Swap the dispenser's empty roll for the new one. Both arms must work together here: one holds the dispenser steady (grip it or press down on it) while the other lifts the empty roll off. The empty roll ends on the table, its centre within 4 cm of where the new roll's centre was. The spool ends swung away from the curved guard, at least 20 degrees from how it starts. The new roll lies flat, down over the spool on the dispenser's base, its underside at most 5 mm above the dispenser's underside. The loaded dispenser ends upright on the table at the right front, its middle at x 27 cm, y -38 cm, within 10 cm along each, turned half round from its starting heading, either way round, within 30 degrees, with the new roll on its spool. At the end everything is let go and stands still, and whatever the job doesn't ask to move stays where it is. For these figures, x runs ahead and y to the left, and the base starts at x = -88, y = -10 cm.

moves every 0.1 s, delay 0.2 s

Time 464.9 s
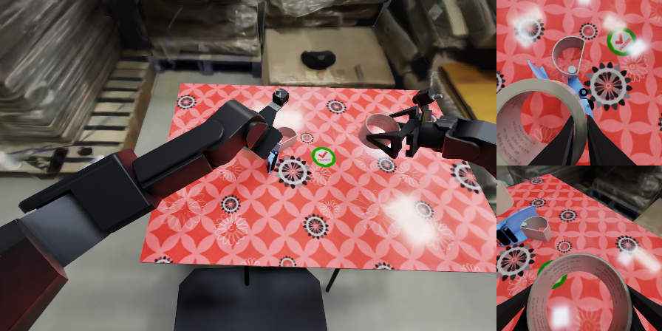C561 R583610339439553559570500572082e634563242 L516614331541585534570495429014e427582282

L530488514504511497490
L525490513504508498490
L522495510503507498490
L522496508502506498490
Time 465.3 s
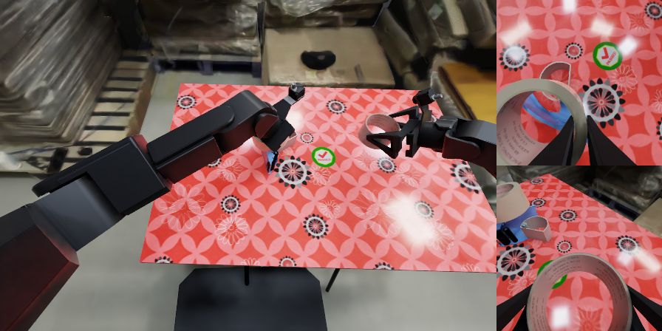C561 R583610339439553559570500572082e634563242 L525614335549582530558495419014e431580286

L519492506502504499490
L516492506502503499490
L516492505503503499490
L515493505
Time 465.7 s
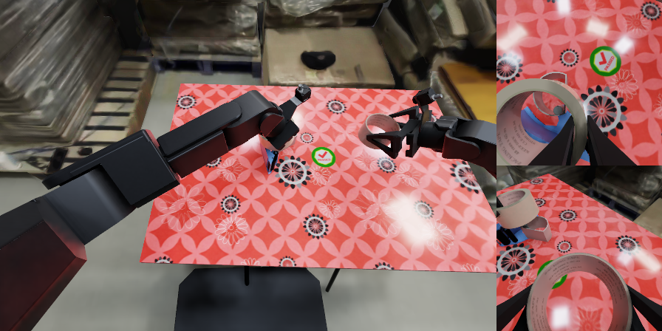C561 R583610339439553559570500572082e634563242 L529617337551581528555494417014e434579289

L515493504
L514495503
L514497502
L512498502
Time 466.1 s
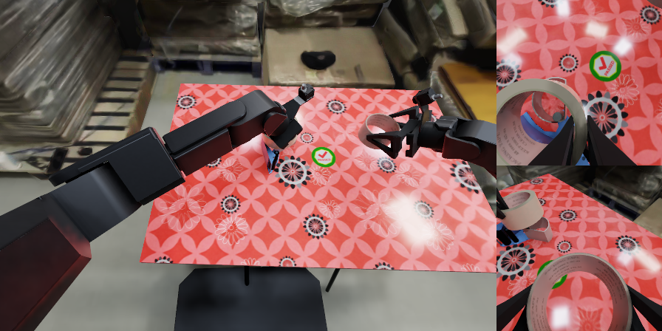C561 R583610339439553559570500572082e634563242 L531617339552581528555494417014e436579289

L510498500
L508497500
L507497499
L507497499
